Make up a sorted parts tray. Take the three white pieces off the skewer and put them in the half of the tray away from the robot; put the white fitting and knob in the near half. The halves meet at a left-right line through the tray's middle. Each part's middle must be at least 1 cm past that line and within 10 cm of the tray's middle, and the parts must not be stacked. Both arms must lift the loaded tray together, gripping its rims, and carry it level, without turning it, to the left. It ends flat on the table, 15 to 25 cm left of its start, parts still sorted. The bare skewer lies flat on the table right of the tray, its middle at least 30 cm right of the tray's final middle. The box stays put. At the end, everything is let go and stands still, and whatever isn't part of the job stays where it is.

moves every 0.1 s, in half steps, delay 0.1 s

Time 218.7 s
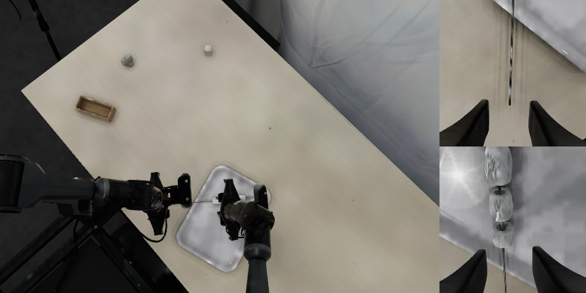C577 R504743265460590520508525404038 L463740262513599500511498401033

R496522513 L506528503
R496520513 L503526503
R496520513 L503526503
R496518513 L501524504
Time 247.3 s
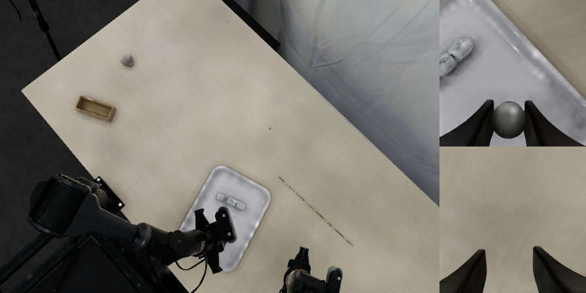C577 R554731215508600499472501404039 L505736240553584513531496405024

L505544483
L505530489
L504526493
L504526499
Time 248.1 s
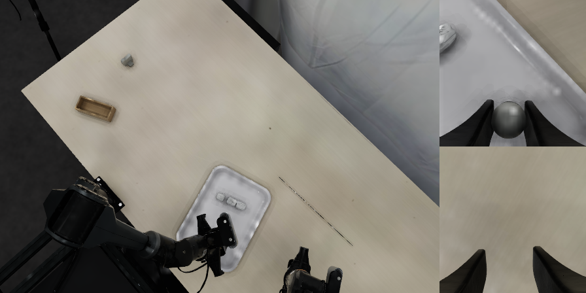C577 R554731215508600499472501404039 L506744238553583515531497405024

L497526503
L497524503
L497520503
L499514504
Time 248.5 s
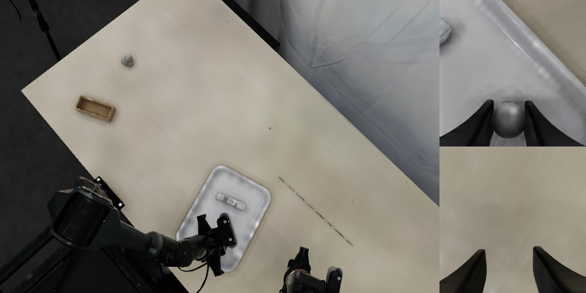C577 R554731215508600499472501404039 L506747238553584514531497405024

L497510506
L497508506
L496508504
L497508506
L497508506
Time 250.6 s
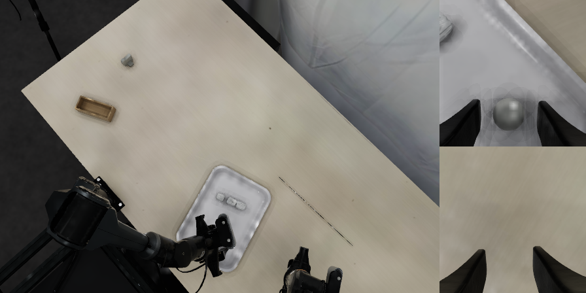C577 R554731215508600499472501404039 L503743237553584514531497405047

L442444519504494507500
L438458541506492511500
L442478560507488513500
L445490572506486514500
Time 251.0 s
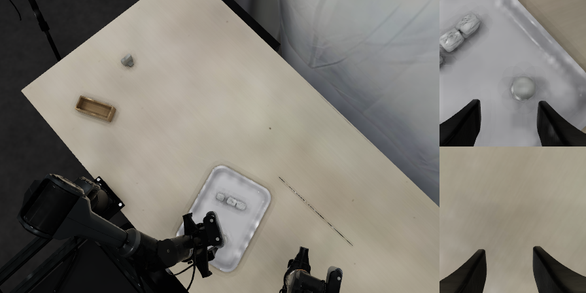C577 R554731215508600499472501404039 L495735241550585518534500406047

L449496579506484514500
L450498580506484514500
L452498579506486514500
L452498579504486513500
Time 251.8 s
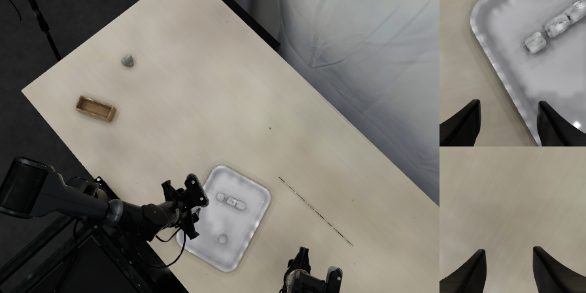C577 R554731215508600499472501404039 L481734267534589531550511414047

L450498574500488511500
L450500574499488513500
L452500573497488511500
L452498573497490511500
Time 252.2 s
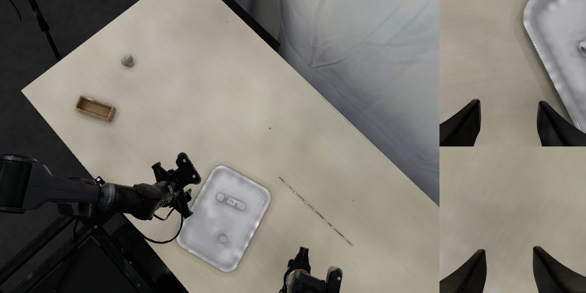C577 R554731215508600499472501404039 L474733280525591533556514419047

L452498570496490510500
L452498570496492510500
L453498569494492509500
L456498569494492509500
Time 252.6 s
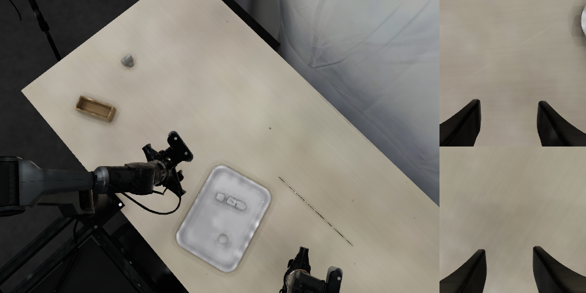C577 R554731215508600499472501404039 L467733293517593534561517423047

L456498569493492507500
L460494570493492504500
L464492571494494503500
L467494571494494503500
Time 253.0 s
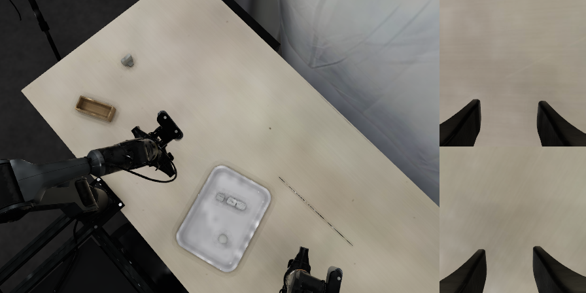C577 R554731215508600499472501404039 L459733306511594531565517426047

L464496571493494502500
L464498571493494502500
L466496573492494500500
L466496573493496499500
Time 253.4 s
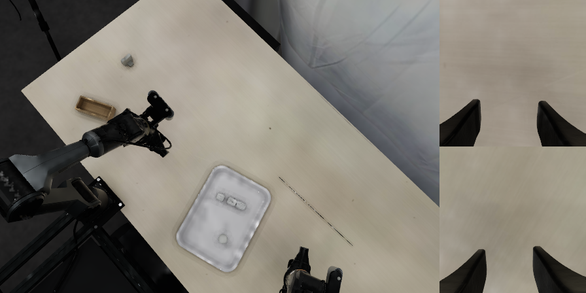C577 R554731215508600499472501404039 L453732316508596529568516429047

L463496573493496499500
L464498571493496499500
L464498571491496497500
L464496571493496496500
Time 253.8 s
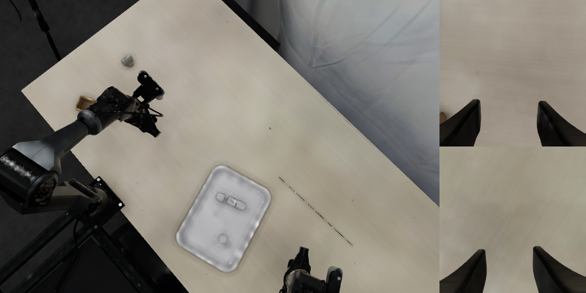C577 R554731215508600499472501404039 L445732331507597525571513431047

L464496571493496496500
L464496571494496494500
L464496571496496496500
L464496571497496494500
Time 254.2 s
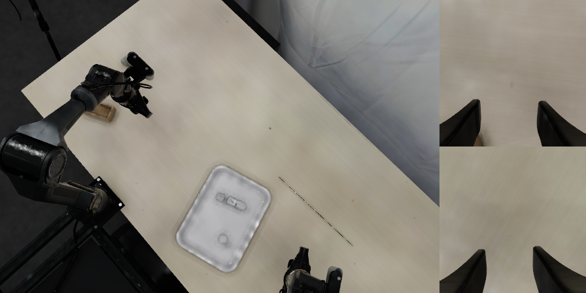C577 R554731215508600499472501404039 L439731343508597522574509433047

L466496573497496494500
L464496574497496492500
L466494573498496490500
L464494571498498490500
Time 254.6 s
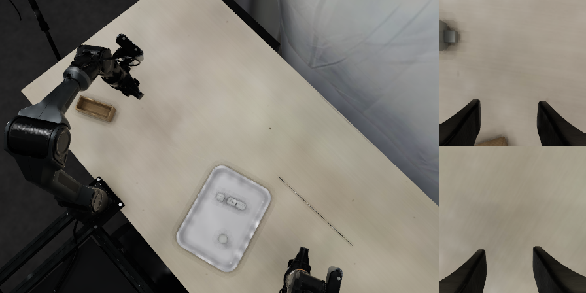C577 R554731215508600499472501404039 L432731356510597521576506436047

L467494571501498490500
L466494573501498490500
L479496547500500492500
L482496541500500492500
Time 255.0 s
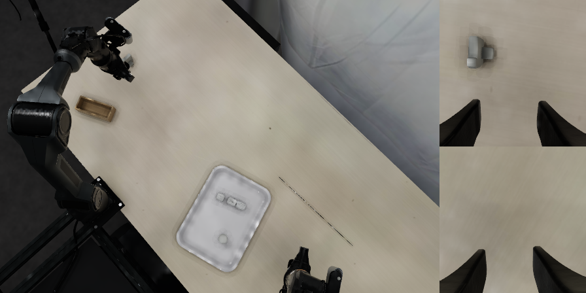C577 R554731215508600499472501404039 L425730368513597522578503437047

L484496540500500492500
L484496543501500493500
L489496531
L492496526501500496500
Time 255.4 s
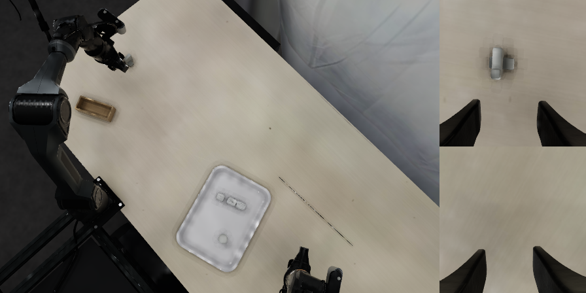C577 R554731215508600499472501404039 L422730373515596522578501438047

L495496523
L495496523500500494500
L495496520
L496496518
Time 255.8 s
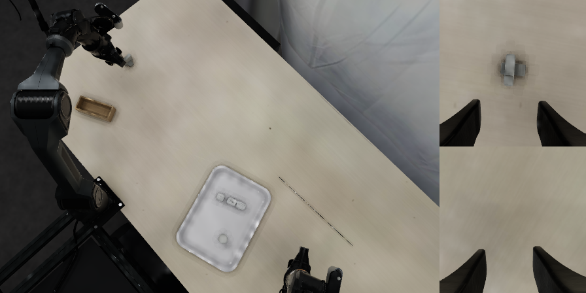C577 R554731215508600499472501404039 L420730377517596522579500438047

L497496517501500496500
L497494517
L499494516501500496500
L502496510
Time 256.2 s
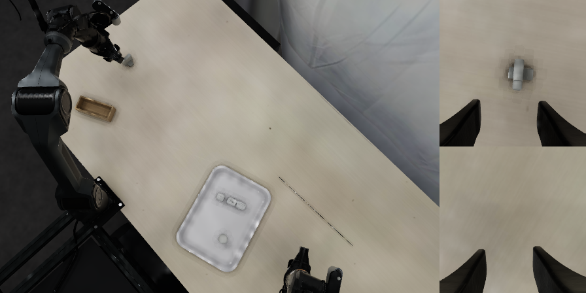C577 R554731215508600499472501404039 L419730380517596522579500439047

L503496506
L504496501
L504496501
L506496503
L506496503
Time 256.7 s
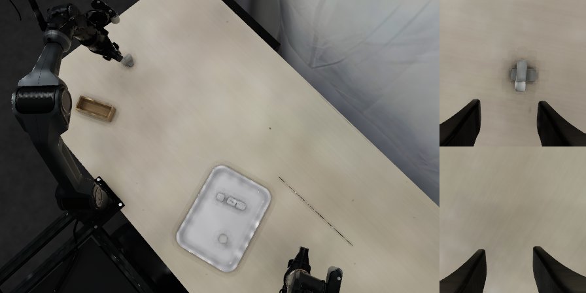C577 R554731215508600499472501404039 L419730380518596522579500439047

L504496501
hold
hold
hold
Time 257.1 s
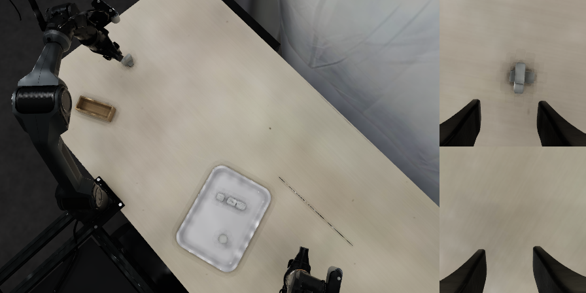C577 R554731215508600499472501404039 L419730380519596522579499438047

L510524498501502499500
L518548498500506500500
L523566502
L521568507
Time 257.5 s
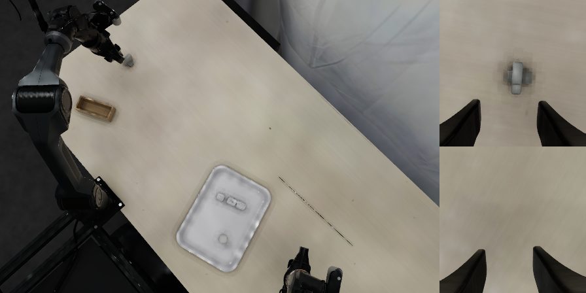C577 R554731215508600499472501404039 L420734380519596521578498437047

L520560508
L516540507
L511532508
L510528507
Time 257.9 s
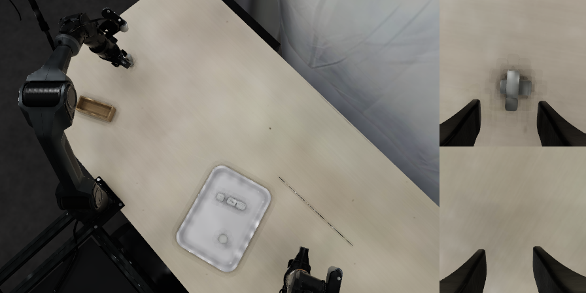C577 R554731215508600499472501404039 L422741381519596520577498437047

L510528507
L510528504
L510526504
L510526504
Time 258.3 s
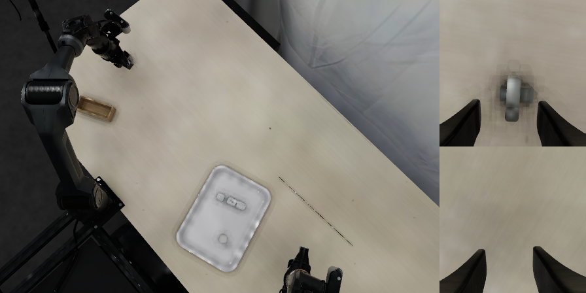C577 R554731215508600499472501404039 L423745382519596521577498437047

L510524504
L510522504
L509516503
L507510501
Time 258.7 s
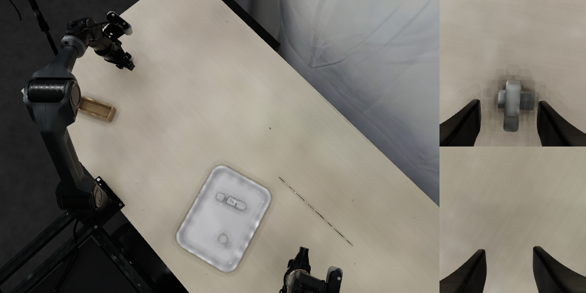C577 R554731215508600499472501404039 L423748382519596520577498437047

L506506503
L504506501
L504506501
L504506501
L506506500
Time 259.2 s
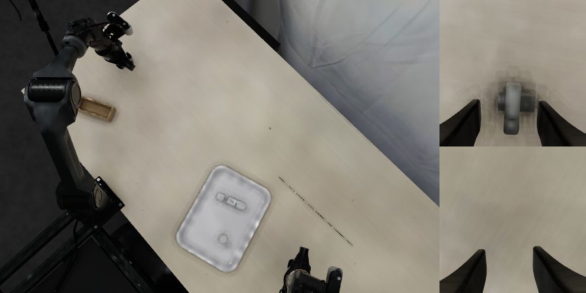C577 R554731215508600499472501404039 L424748382519596521577498437047

L504504499
hold
hold
hold
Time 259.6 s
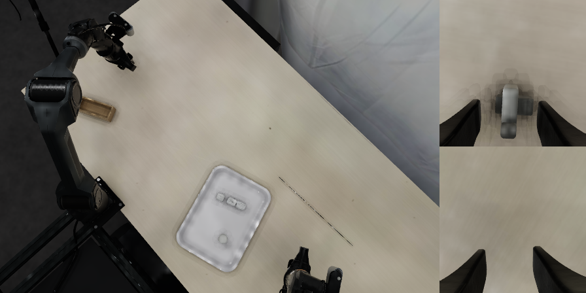C577 R554731215508600499472501404039 L424749382519596521577499436047

hold
L500500500500500500460
L500500500500500500460
L500500500500500500468
L500500500500500500488
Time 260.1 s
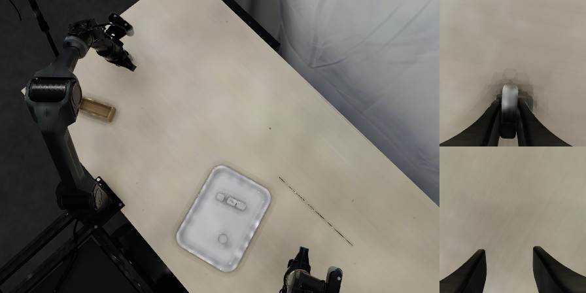C577 R554731215508600499472501404039 L424749382519596521577498436011

L500500500500500500490
L500500500500500500490
L500500500500500500490
L500474500
L500446500
L504422490
L507404484
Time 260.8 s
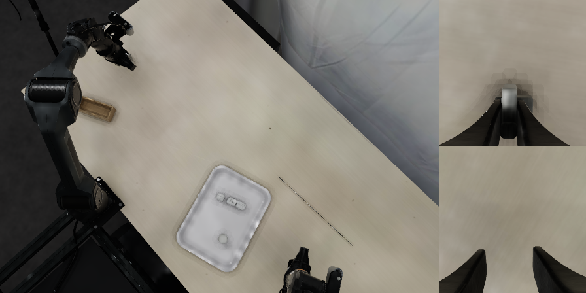C577 R554731215508600499472501404039 L424746382520596521577498436011

L516422463
L526444444
L533472426
L536486423
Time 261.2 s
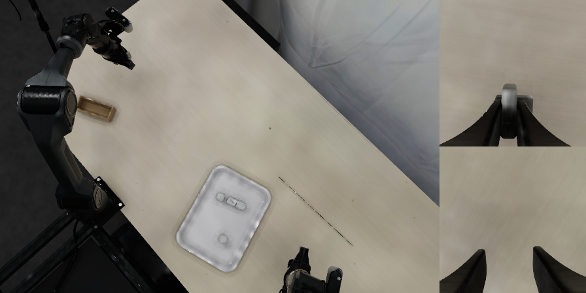C577 R554731215508600499472501404039 L429735374520596520577497436011

L534490427
L536490432
L536490432
L536490432504500499490
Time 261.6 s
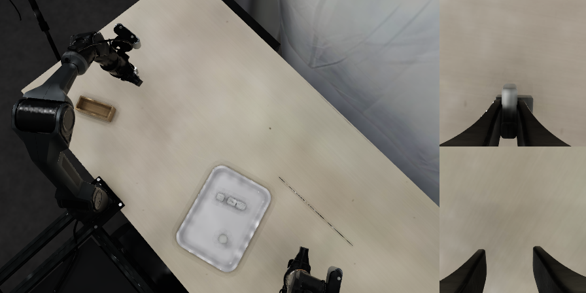C577 R554731215508600499472501404039 L435735360520596519576497436011

L534490430
L534490430
L539490429
L540490430
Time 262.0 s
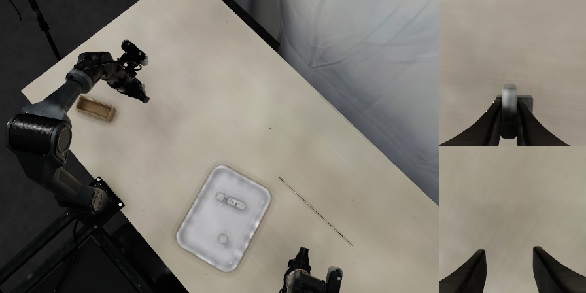C577 R554731215508600499472501404039 L441735348520596519576497435011

L537492430
L536492432
L537492430
L537492430
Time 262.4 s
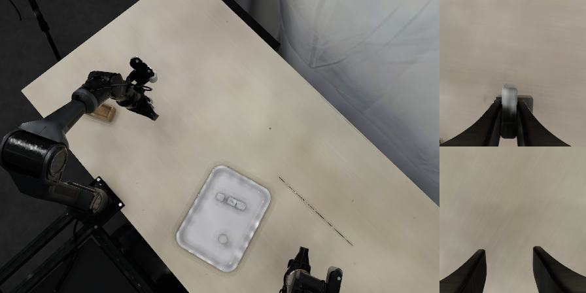C577 R554731215508600499472501404039 L448735335520596520576497435011

L537494430
L534494430
L536494429501498499490
L537492430
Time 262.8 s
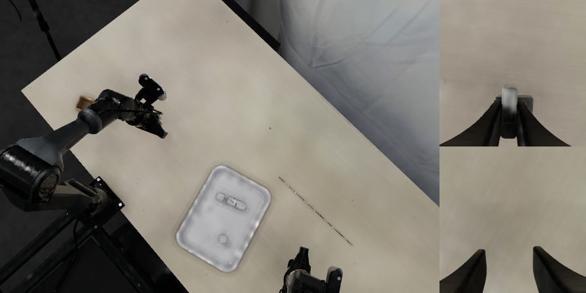C577 R554731215508600499472501404039 L455735322520596520576498435011

L537492430
L537494430
L537494430
L537494430
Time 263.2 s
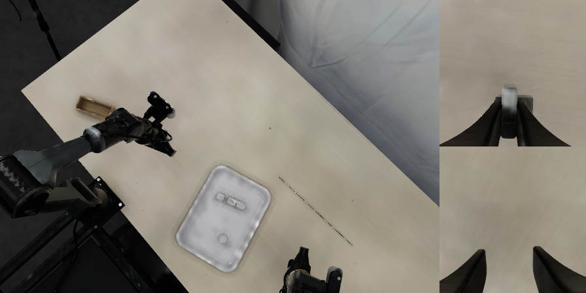C577 R554731215508600499472501404039 L461734309520596519576498435011

L537494430
L537494430
L536494429
L536494429501496499490
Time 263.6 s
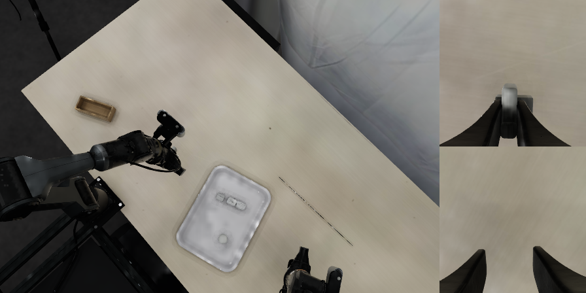C577 R554731215508600499472501404039 L468734296521596520575498434011

L531494427
L531494427
L533494429
L537494430
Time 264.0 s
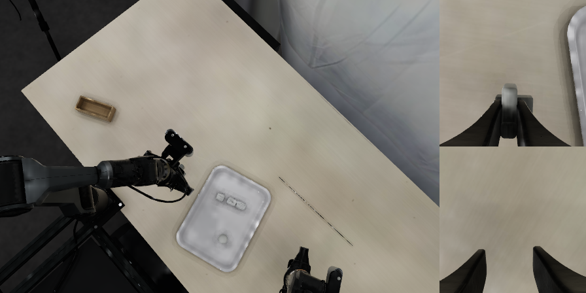C577 R554731215508600499472501404039 L473734285521596520576497435011

L539496432
L539496432500496500490
L539494432
L539494432
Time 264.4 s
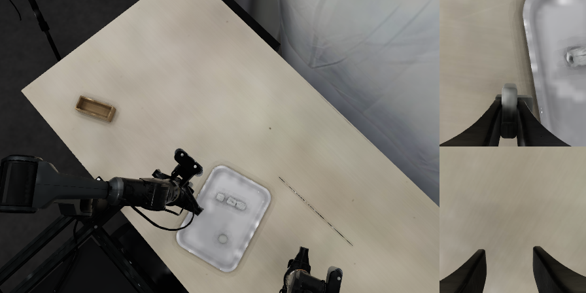C577 R554731215508600499472501404039 L480734270522596519576496435011

L539494432
L539496432
L537498433
L537500433
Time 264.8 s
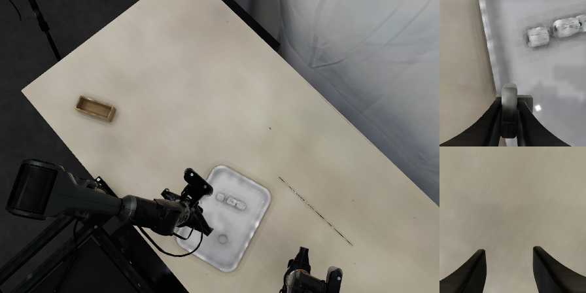C577 R554731215508600499472501404039 L486734259521596519576496435011

L526500459
L518518473
L512530484
L514536486
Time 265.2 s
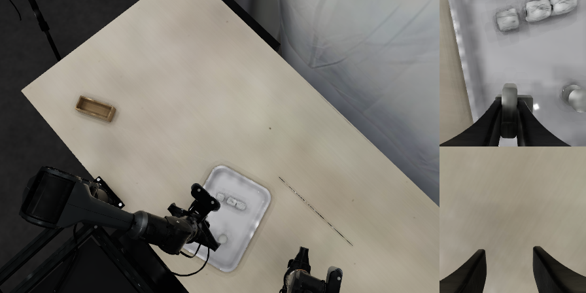C577 R554731215508600499472501404039 L489738251519596520577498436011

L515522490
L514518494
L511518500
L510520501
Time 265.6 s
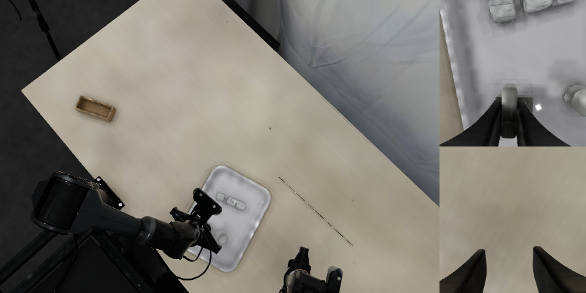C577 R554731215508600499472501404039 L491742249519596521577498436011

L506520503
L503520503
L501518504
L501518504
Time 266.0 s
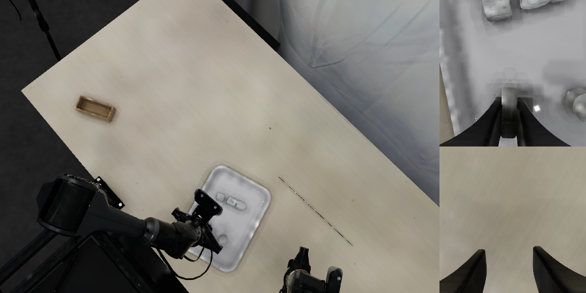C577 R554731215508600499472501404039 L491745249520596521577498436011

L501518504
L501512504
L501506504
L503502503
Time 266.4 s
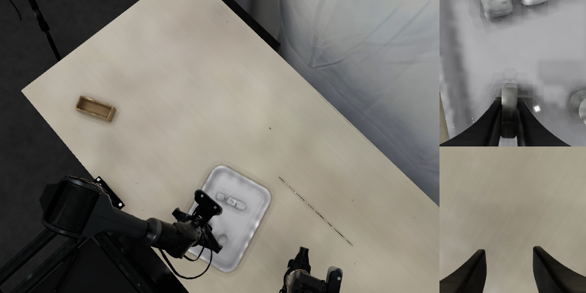C577 R554731215508600499472501404039 L491747249520596521577498436011

L501500504
L501500504
hold
hold
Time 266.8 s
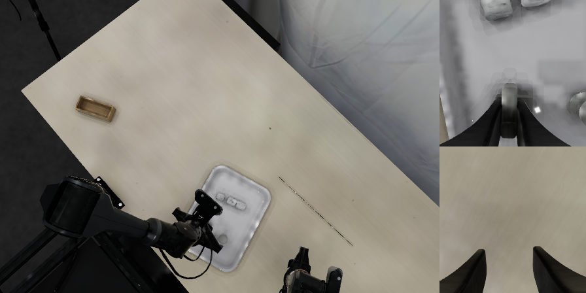C577 R554731215508600499472501404039 L491747249520596521577498436011

hold
hold
L500500500500500500532
L500500500500500500532
L500500500499500501523
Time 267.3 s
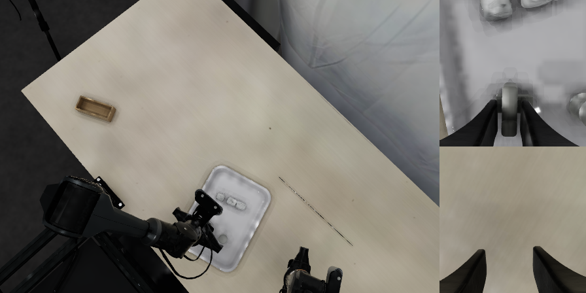C577 R554731215508600499472501404039 L491747249520596521577498436038

hold
hold
hold
hold
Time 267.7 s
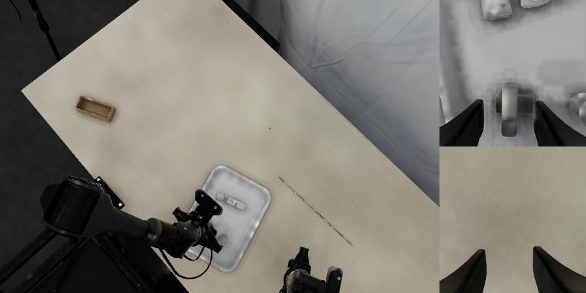C577 R554731215508600499472501404039 L491747249520596521576498436041

R490502510501486501500 L496478496
R481506520503472500500 L493456490
R472508529504460499500 L490434487
R465510536506454500500 L488422486
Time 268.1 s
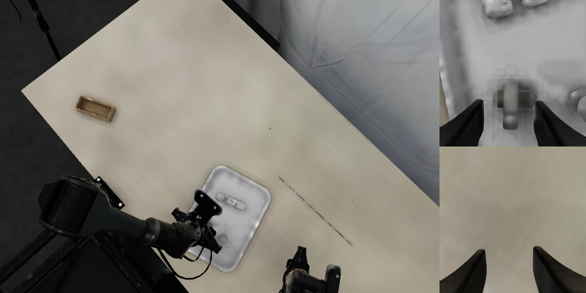C577 R552732216508600499482501402039 L491743249520596521577498436041

R465510539508452500500 L483432500494496500500
R464510540508450500500 L480444514489494500500
R462510539508450500500 L481470537480490503500
R462510539508450500500 L480494555475486503500
